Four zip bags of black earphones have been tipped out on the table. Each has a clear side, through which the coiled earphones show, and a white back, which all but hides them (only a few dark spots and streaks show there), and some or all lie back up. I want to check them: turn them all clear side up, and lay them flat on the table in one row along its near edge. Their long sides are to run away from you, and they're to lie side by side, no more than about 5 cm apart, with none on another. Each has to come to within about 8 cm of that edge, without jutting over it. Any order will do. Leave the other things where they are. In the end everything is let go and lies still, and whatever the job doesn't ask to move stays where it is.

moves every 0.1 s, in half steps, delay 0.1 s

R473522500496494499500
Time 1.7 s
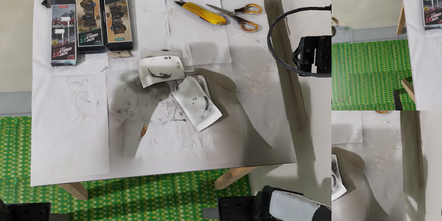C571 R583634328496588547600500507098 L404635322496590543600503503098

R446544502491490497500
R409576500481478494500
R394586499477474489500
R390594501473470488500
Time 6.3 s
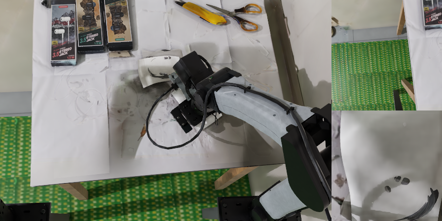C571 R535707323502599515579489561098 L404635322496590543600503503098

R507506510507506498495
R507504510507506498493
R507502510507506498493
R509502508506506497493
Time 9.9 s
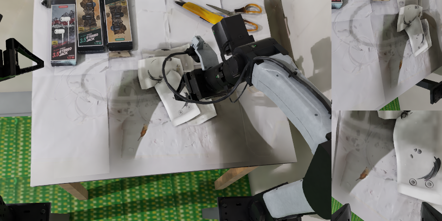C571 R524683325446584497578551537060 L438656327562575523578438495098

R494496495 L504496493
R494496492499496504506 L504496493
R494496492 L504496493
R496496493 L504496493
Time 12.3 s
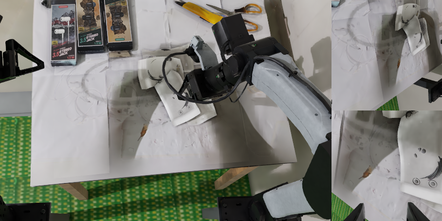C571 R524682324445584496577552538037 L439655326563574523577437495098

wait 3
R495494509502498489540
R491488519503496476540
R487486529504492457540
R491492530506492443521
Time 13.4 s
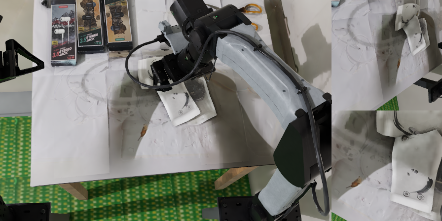C571 R515681332477597496583522551096 L439655326563574523577437495098

R537534499503504453500
R533516500505506469500
R528504502504506481500
R521500503504506487500
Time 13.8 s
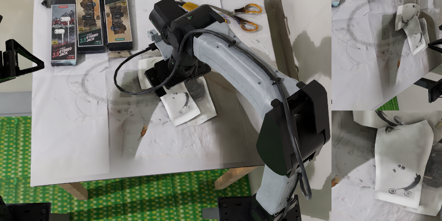C571 R517685332492600495585509552096 L439655326563574523577437495098

R517500502504506490500
R516500504504506490500
R511500502503504491500
R508500500
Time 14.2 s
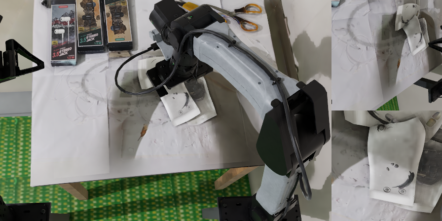C571 R519685332496600497586505550096 L439655326563574523577437495098

hold
hold
hold
hold
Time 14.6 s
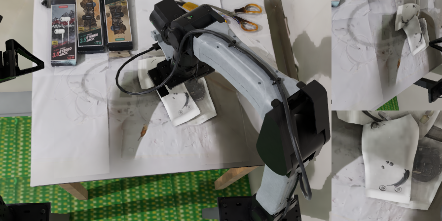C571 R519685332497600497587504549096 L439655326563574523577437495098

hold
R493518504506500497500
R488536508512502492500
R488558513524504486500
R492576514530506479500
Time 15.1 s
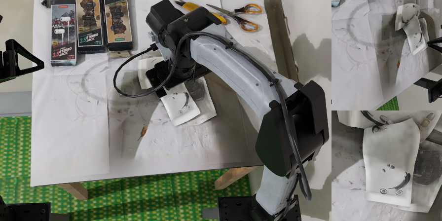C571 R518688332500600502587499550096 L439655326563574523577437495098

R497578521528506482500
R500570530525506488500
R501560534521506492500
R502548527515506495500
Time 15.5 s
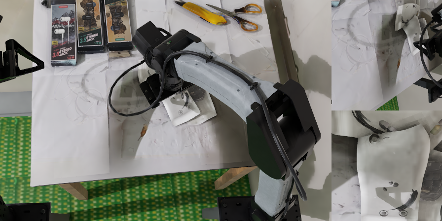C571 R517698333509599512586487549096 L439655326563574523577437495098

R502540521511504497500
R503536514507502498500
R506536508
R506534505
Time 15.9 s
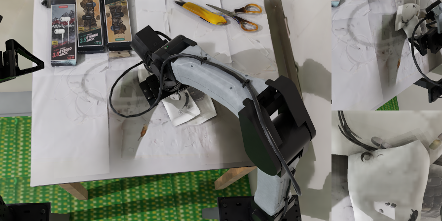C571 R517702335509598516587484547096 L439655326563574523577437495098

R507530504
R507530504
R510530504
R511530502
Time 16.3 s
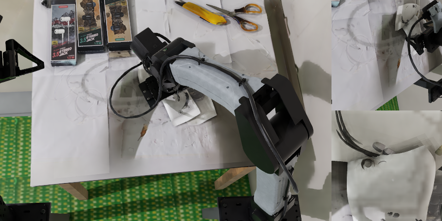C571 R516705336509598516587484547096 L439655326563574523577437495098

R511526502500502497495
R510520501501502499495
R510518501501500499493
R511516500500500497493
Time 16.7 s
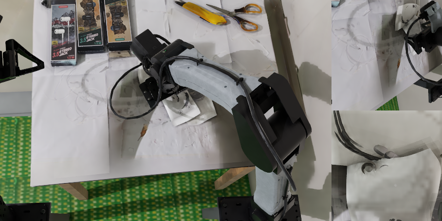C571 R516706336509598516587484547090 L439655326563574523577437495098

R511514500500502497493
R508510500500500497493
R507508501500500497493
R506506500500500500493
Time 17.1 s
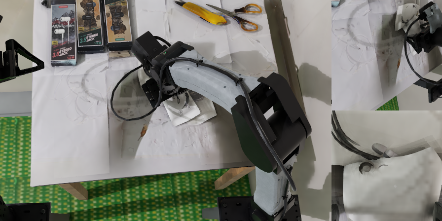C571 R517707336510598516587484547079 L439655326563574523577437495098

R504504501500500500493
R503500500500500500493
R500496503500500500493
R499496501500500500493
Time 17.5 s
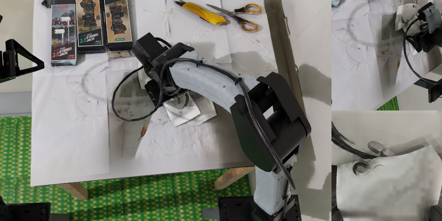C571 R518708336510598516587483546070 L439655326563574523577437495098

R499496501500500500493
R499496501500500500493
R499496501500500500495
R499496501500500500495
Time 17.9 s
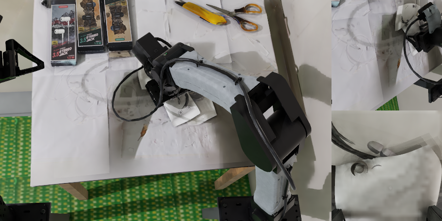C571 R518708336510598516587483546068 L439655326563574523577437495098

R499496501500500500506
R499496501
R497498503
hold
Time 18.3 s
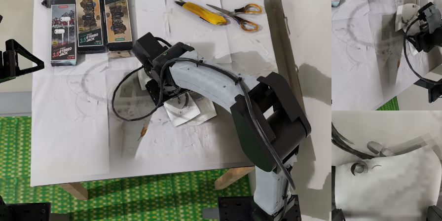C571 R518708336510598516587483546068 L439655326563574523577437495098

R497474500 L513506498500502494500
R499450499 L527510495498504490500
R491424497494502521500 L544516491496506480500
R487406493487506543500 L555518488495506473500
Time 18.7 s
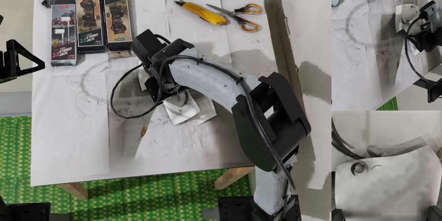C571 R517704337510598515587484546068 L441657326565573522576435496098

R483402486481508564500 L562516489496506466500
R471400484479508579500 L563510491497506462500
R455410480477504583500 L562504492499508458500
R448426471475502586500 L562500492498508455500
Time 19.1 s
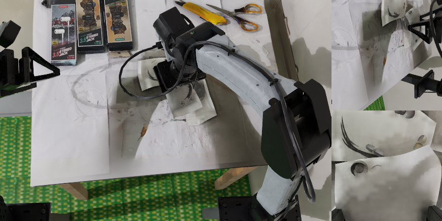C571 R518691338482598508592514538068 L449662324576563516565424497098

R444436467473500587500 L561498494498510455500
R441436467473500590500 L561498494497510453500
R435428473476502593500 L559498495497510453500
R433420475481504594500 L559502495495510452500
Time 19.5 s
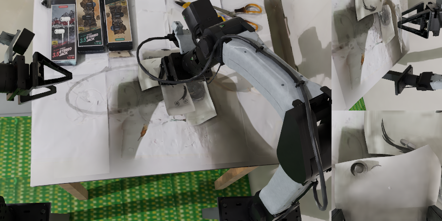C571 R515686335448586496582551528068 L457664322587547512548412498098

R430416476481504594500 L559504495494510454500
R431412477482506595500 L558502497495510452500
R429410480482506598500 L559498498497510453500
R430406481482506598500 L559496501497510453500
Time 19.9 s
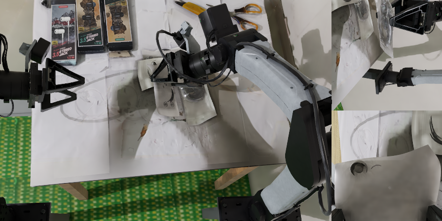C571 R508682332420560493558580513068 L466668320595529507529404502098

R426400483485504598500 L560490504500510456500
R425392487489504599500 L560482506503510459500
R424388484495502591500 L558476505506510462500
R420388477497500588500 L559474501507508466500
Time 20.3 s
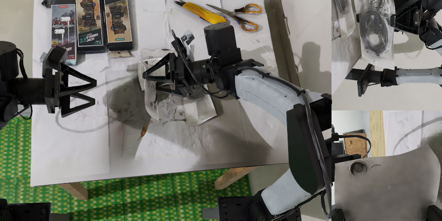C571 R501678332404529498529596498068 L473671321599514504514401507098

R434406471501496572500 L545472496509508473500
R452428466499494557500 L531470493511504480500
R470436464503492544500 L515466495514502485500
R485436469508492532500 L504470498514498491500
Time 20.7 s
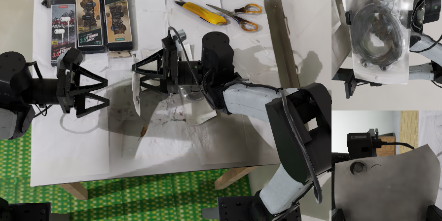C571 R493674331400508499508599492068 L479669321600504500504400506098

R494442478514492524500 L503484497508498494500
R498458479513492515500 L503494497
R499474477510492510500 L501500496
R498484476509492508500 L503504497
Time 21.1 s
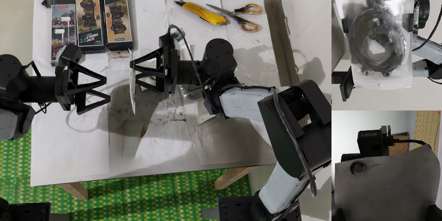C571 R493669332400501500501600495068 L479667320600502500502400503098

R498486476507492507500 L501504499
R498490479509492505500
R498492485506494503500
R500494492
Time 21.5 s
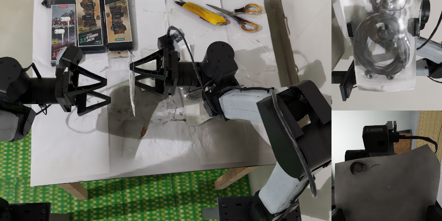C571 R492667329400498497498600497068 L479667320600501500501400502098

R501498496
hold
hold
hold
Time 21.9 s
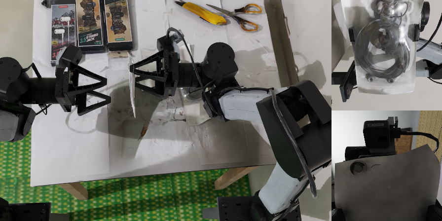C571 R492667329400498496498600498068 L479667320600502501502400503098

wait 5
L521502501
L544502503503500500500
L540502504
L539496511506496500500
L536486517508494500500
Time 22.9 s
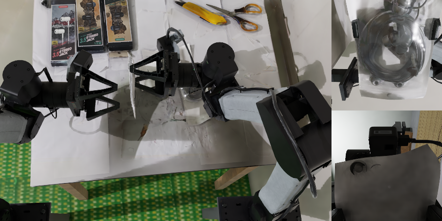C571 R492668329400498496498600498068 L486670318600503499503400505098

L539484520510494498500
L535486516508496500500
L528490517507496498500
L522488518507496498500
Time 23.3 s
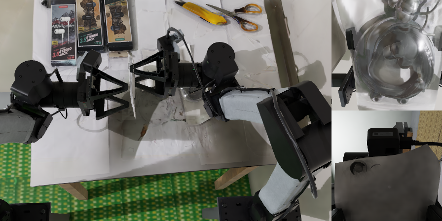C571 R492667329400498496498600498068 L491670319600503500503400504098

L523486516507498498500
L523484513507498498500
L516482512507498498500
L516486512506498497500
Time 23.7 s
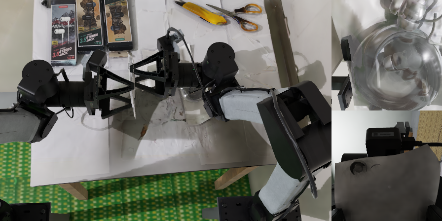C571 R492667329400498496498600498068 L494670319600504500504400503098

L516486512506498497500
L516486512506498497500
L512480511507498496500
L506480511507498496500
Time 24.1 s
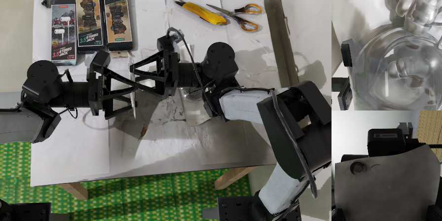C571 R492667329400498496498600498068 L495670319600504501504400504098

L505480513507500496500
L505480510507500496500
L505480510507500496495
L502482507506500497495
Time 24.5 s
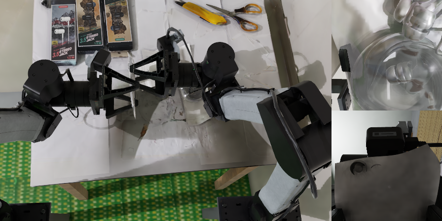C571 R492667329400498496498600498068 L496670320600504501504400503096

L502488504504500498493
L501492501501500499493
L500496500501500499493
L500496500501500499493
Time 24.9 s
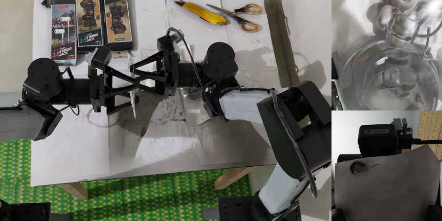C571 R492667329400498496498600498068 L496668321600503501503400501086

L500498500500500500493
L500500500500500500493
L500500500500500500493
L500500500500500500493
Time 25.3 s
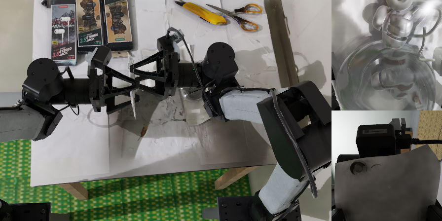C571 R492667329400498496498600498068 L496668321600502501502400500076

L500502500499500501493
L499504499499500501493
L499504499499500501493
L499506499499500501495
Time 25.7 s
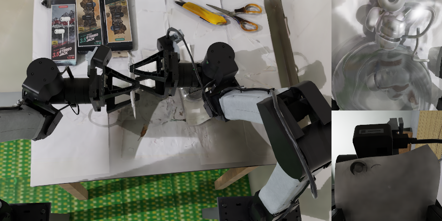C571 R492667329400498496498600498068 L496667321600502501502400500071

L499504499499500501495
L499504499499500501506
L499504499
L499504499
L499504499
L499504499
L499504499
L500504497
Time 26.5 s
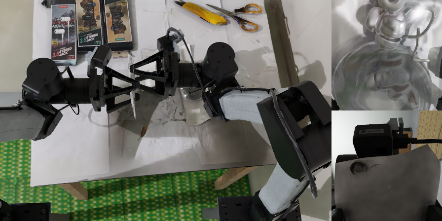C571 R492667329400498496498600498068 L496667321600502501502400500071

L501504499
L501504499
L500504500
L500504500
L500504500
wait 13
R500500500500500500530
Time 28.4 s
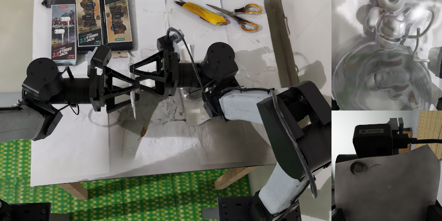C571 R492667329400498496498600498068 L496667321600502501502400500071

R500500500500500500530
R500500500501500501518
L500488500506500497500
L500484500507500496500
